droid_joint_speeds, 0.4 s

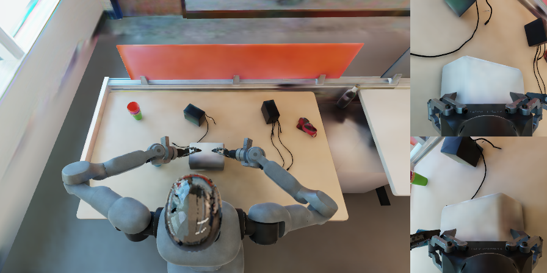R joints -41 35 -19 112 124 -30 35, 439 -82 125, 35 60 -72, -2 -76 -65, 102. L joints -1 -28 70 -111 -136 14 -19, 442 56 124, 33 -61 -72, -2 -76 65, 102. Camera -87 -39 1366, 46 3 -89, 1 -100 -2

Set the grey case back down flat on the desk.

[0.21, -0.46, -0.01, 0.11, 0.35, -0.12, -0.14, 0.00, -0.20, 0.39, -0.08, -0.12, -0.11, 0.36, 0.00, 0.00]
